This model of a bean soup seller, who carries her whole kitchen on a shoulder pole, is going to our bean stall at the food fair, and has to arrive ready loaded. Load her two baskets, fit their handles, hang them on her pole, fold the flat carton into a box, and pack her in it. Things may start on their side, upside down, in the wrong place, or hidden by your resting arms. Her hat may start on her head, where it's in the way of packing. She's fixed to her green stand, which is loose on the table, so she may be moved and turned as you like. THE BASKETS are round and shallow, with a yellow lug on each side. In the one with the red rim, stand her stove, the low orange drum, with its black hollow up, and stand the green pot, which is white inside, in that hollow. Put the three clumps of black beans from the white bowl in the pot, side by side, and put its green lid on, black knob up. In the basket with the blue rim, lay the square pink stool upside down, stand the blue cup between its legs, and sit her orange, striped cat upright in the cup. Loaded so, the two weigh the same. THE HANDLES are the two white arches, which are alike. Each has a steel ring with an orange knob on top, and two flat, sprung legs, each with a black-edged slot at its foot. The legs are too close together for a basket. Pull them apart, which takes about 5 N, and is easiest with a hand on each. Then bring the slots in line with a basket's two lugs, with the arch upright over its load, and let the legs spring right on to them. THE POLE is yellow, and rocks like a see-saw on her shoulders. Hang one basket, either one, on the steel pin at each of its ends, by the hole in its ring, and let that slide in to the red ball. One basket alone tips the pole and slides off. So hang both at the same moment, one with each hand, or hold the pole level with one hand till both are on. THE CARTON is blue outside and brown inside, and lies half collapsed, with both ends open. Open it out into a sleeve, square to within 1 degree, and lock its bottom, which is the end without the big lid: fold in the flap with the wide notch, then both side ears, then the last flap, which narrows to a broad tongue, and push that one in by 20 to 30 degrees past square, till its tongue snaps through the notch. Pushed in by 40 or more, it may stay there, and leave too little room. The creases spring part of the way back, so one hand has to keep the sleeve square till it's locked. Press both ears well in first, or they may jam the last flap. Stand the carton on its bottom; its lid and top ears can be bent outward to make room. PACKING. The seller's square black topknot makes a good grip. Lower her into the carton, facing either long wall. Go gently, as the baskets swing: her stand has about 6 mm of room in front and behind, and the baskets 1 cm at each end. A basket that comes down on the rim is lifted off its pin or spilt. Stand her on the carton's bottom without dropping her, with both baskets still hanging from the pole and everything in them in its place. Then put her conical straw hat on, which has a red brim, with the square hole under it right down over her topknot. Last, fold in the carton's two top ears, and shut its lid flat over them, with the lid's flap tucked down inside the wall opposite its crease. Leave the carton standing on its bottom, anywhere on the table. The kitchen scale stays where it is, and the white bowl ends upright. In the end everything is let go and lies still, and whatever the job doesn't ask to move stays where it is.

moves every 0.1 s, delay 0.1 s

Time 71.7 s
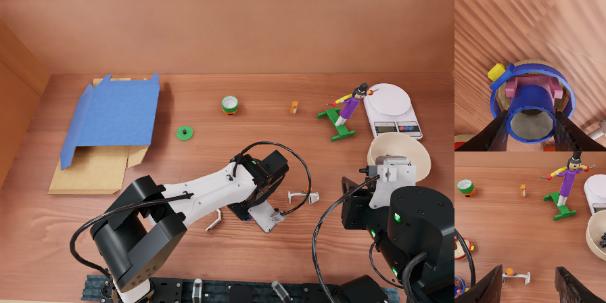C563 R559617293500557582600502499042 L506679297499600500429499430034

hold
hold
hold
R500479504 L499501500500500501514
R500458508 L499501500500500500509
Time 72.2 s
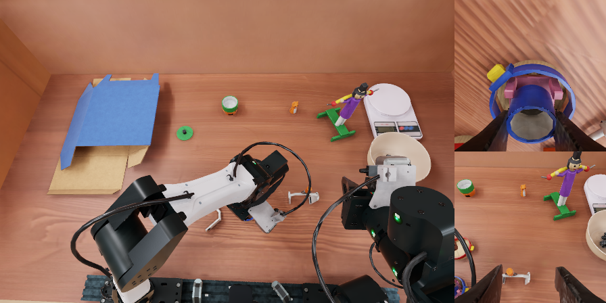C563 R559616293500557582600502499042 L506679297499600500429499430035

R498450528 L502495503501500499505
R495458544 L506489506503500497500
R492475559496498499500 L506483506503501497500
R490484567496497499500 L505476506503500497500
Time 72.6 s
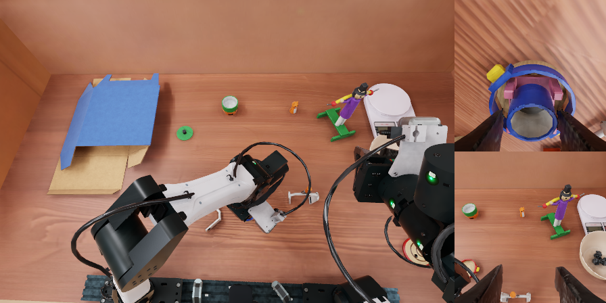C563 R559597303502554584600503496042 L506679297499600500429499430043

R490490570497497499500 L507461507503500497500
R490493572497497499500 L508446508504500496500
R491498573496498500500 L506452532506489489500
R492501574495500500500 L501464553508477484500
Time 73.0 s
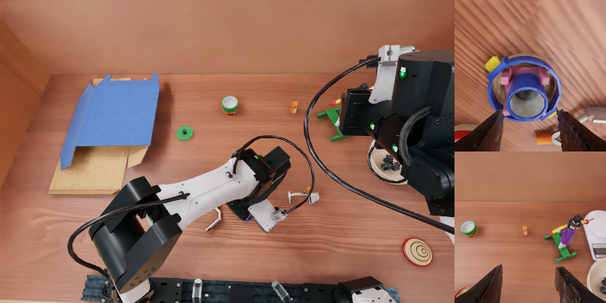C563 R555592328502557582600502496042 L506673297497600498429497429043

R493509575491502501500 L493477564506467482500
R494514575488504501500 L492482564505464482500
R496524570486507502500 L494484561504464482500
R498530567487508503500 L495488560502463482500
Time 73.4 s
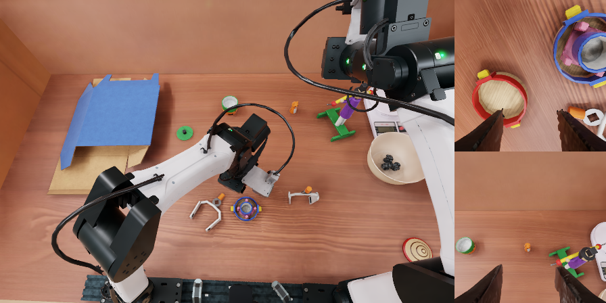C563 R552593353503564577600502495042 L502668315513599506455511411043

R501547551488508503500 L493491561501462482500
R504561539490509503500 L492491561501462482500
R505573525489508502500 L492489561501462482506
R505584519488508501500 L492488560501462482506
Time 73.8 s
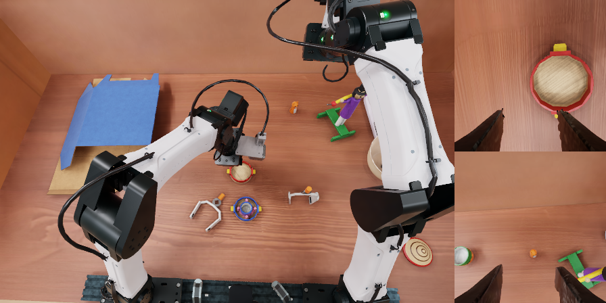C563 R549605370505571570599504489042 L499668334526595516494518402044

R506598515484508500500 L492488558501461482514
R506603513483509500500 L491489557501461481511
R506603513483509500500 L491489557500460481516
R506601512484508500500 L489489557500460481511
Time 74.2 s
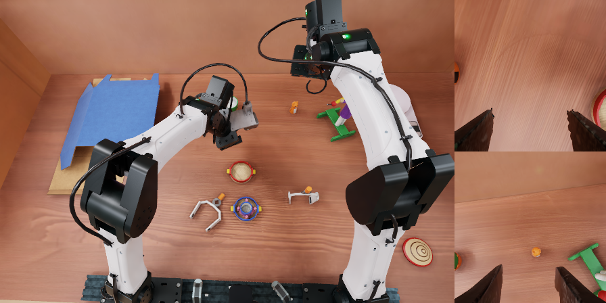C563 R549629377507578563598505482042 L497668351534590529534517408061

R507597510485508500500 L488488558500460481515
R507593506486507499500 L487488558501460481510
R508571501489506499500 L484491564501461483505
R509551496491504499500 L481495570501463485500
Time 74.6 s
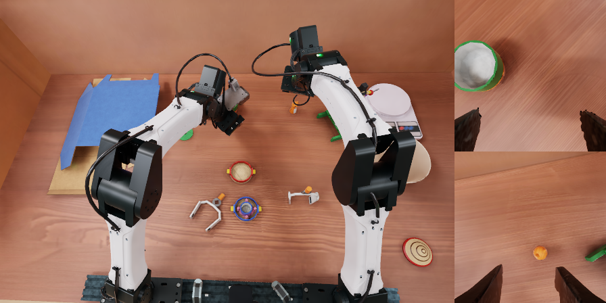C563 R548653383509584554597505476042 L495668368537583542568507427078

R509538494494503499500 L483498553501473490500
R509536494495502499500 L486500530501483495500
R509538492494502498500 L491500516503490498500
R509534492494502498500 L495501515504494499500
